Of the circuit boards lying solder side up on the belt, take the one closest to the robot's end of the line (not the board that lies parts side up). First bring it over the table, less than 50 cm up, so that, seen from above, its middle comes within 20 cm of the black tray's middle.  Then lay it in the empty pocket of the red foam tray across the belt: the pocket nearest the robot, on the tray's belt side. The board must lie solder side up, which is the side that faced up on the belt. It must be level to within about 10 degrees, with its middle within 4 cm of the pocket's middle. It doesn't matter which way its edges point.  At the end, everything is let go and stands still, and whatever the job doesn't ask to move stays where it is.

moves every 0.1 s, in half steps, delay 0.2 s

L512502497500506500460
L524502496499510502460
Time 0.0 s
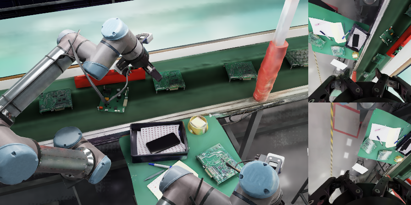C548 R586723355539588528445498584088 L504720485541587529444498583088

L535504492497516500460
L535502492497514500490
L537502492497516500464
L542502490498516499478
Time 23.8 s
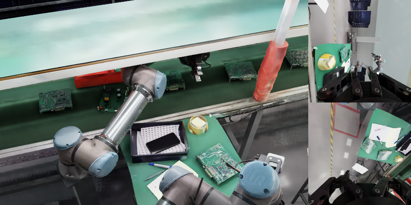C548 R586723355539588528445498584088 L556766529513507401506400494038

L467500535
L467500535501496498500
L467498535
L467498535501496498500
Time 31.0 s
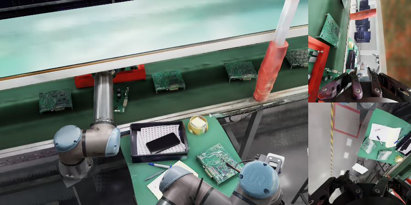C548 R586723355539588528445498584088 L467769584546514412507401487038

L453500511500494500500
L453500511500494500500
L453500511500494500500
L453500511500494500500
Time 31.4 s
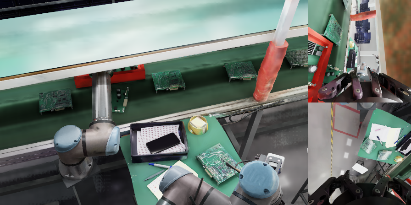C548 R586723355539588528445498584088 L461769585548515413507401487038

L454500509500494500500
L454502509500494500500
L453502508500494500500
L453502508500492500500
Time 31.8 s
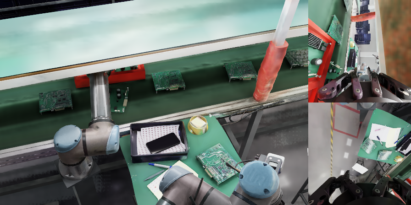C548 R586723355539588528445498584088 L456769587550515415507401487038

L453502508500492500500
L453502508500492500500
L453500508500494500500
L454500507500494500500
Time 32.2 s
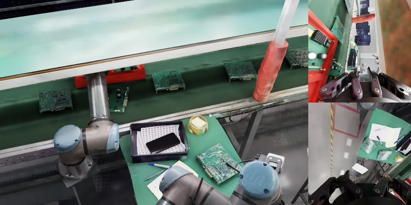C548 R586723355539588528445498584088 L450770588552515416508401487038

L454500507500494500500
L452502505500494500500
L452502505500494500500
L452502505500494500500
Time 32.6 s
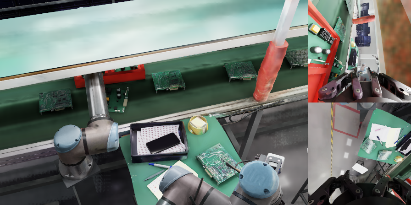C548 R586723355539588528445498584088 L444770588554515417508401487038

L452502505500492500500
L452502505500492500500
L452502505500492500500
L465502502
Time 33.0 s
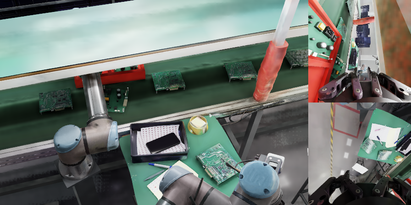C548 R586723355539588528445498584088 L438770589557515419508401487038

L468502502
L469502501500496500500
L469502501
L470502502500496500500
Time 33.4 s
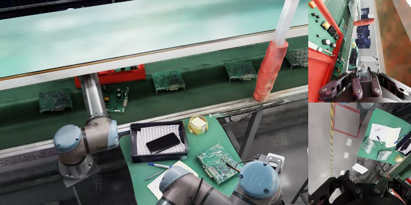C548 R586723355539588528445498584088 L434771589559515420509401487038

L470502502
L473502502500496500500
L476500501
L478500502500496500500
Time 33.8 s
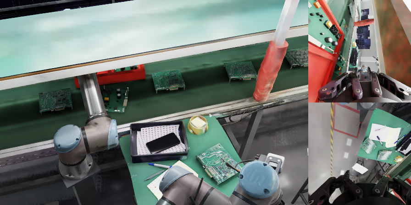C548 R586723355539588528445498584088 L430771590560515421509401487038

L480500502
L482500501
L484500500499496502500
L486500502
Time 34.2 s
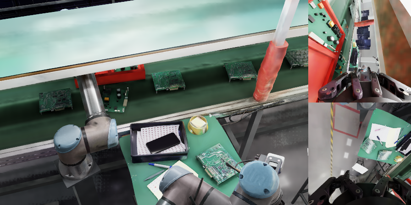C548 R586723355539588528445498584088 L427771590561515422509401487038

L487500500
L489500501
L490502500
L490502500
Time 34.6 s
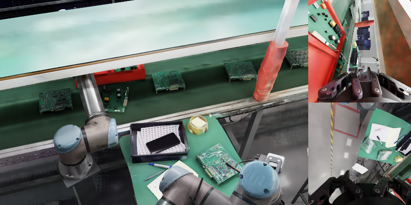C548 R586723355539588528445498584088 L426772590562515423509401488038

L492502501
L493502499500498500500
L493500499
L493500499
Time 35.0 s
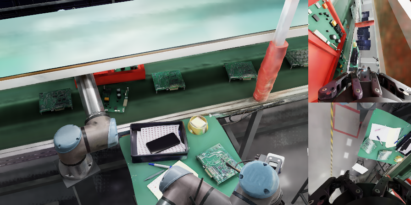C548 R586723355539588528445498584088 L424772590562516423510401488038

L493500499
L493498499
L494498501
L494496501
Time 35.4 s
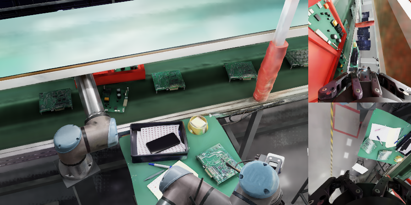C548 R586723355539588528445498584088 L423772590562515423510401488038

L497494500
L499494502
L500496500
hold
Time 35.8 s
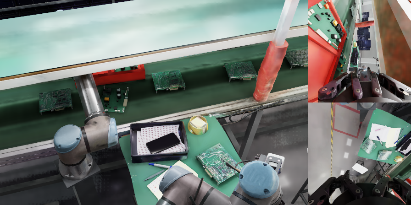C548 R586723355539588528445498584088 L423772590562516423510401488038

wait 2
L491506498503496500500
L483512496506496502500
L475520493510494503500
L469524491512494504500
L466528488513494506500
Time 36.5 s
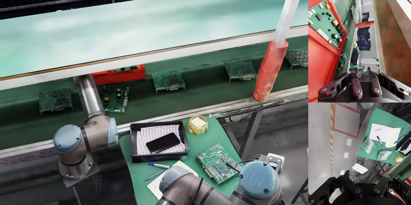C548 R586723355539588528445498584088 L422773589563517424510401487038

L468526489513494506500
L466526488513496506500
L466526488513498506500
L466528488512498504500
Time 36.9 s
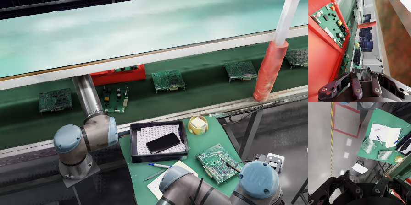C548 R586723355539588528445498584088 L418776588565522427513402482038

L464528487512498504500
L464530487512498504500
L463530486512498507500
L463530486512498507500
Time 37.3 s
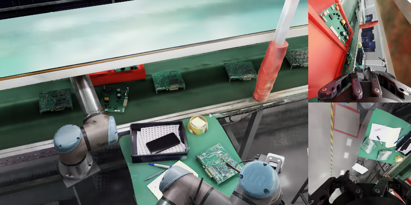C548 R586723355539588528445498584088 L413780587565527429515404477038

L463530486512498507500
L472522490509498505500
L472522490509500505500
L473522489509500505500
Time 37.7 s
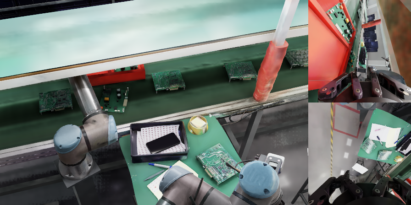C548 R586723355539588528445498584088 L409784585565532431517405473038

L469524488511502506500
L466528485509502507500
L464528484509502507500
L464530484509502507500
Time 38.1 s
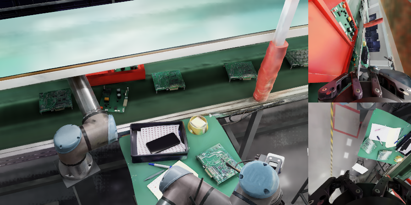C548 R586723355539588528445498584088 L406787584564536432519407469038

L464530484509502507500
L463530486509500507500
L472522488508500506500
L472522488508502506500
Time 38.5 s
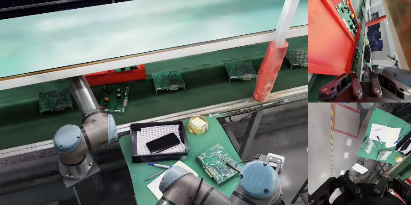C548 R586723355539588528445498584088 L401790582562540433522409466038

L472522488508502506500
L467524487508504506500
L466526485508504506500
L464528484507504508500
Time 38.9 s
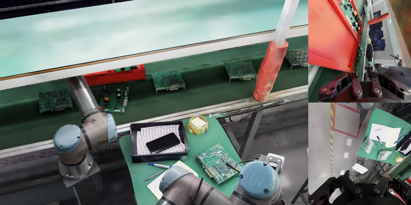C548 R586723355539588528445498584088 L398793580561544433524410463038

L464528484507504508500
L464528484507504508500
L463528483508504509500
L472520488506502505500
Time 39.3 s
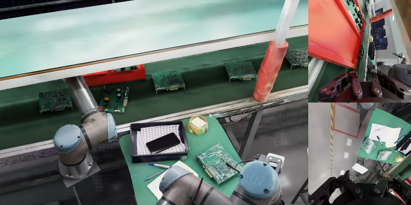C548 R586723355539588528445498584088 L393797578558547434526412460038

L472520488505504507500
L469520488505504507500
L467524487507504508500
L466526485507506508500
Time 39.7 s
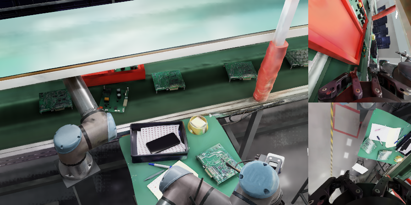C548 R586723355539588528445498584088 L390800577556550434527414458038

L466526485507506508500
L467522487504506508500
L469520488504504508500
L472518488504504508500
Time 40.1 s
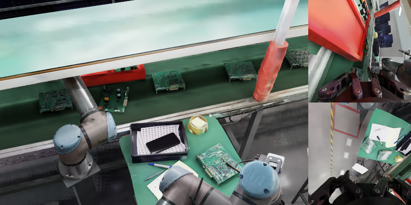C548 R586723355539588528445498584088 L386803575553553434529416455038

L475518490503504505500
L478516490503502505500
L481514492503502505500
L482512493
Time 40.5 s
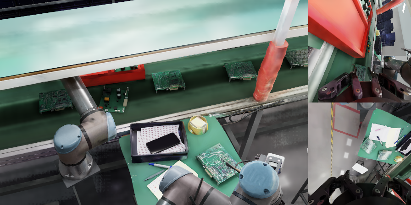C548 R586723355539588528445498584088 L382805573550556434531417453038

L483510492502502504500
L485508493
L487508494502504504500
L487508494
